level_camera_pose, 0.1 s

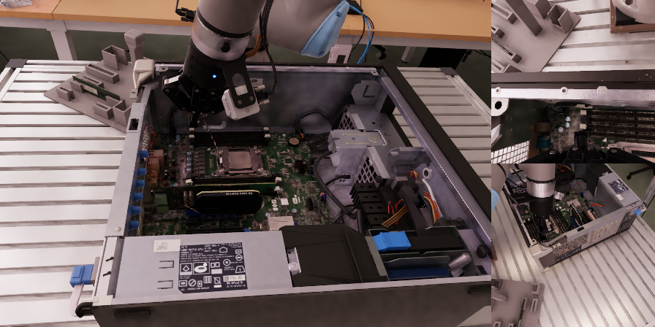R -62 389 486, -24 95 21, 97 21 15, 0. Camera 483, 5 71 70, 100 -8 0
R485597371476595521597521515000

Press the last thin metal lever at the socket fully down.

R487597372476595521597522515000
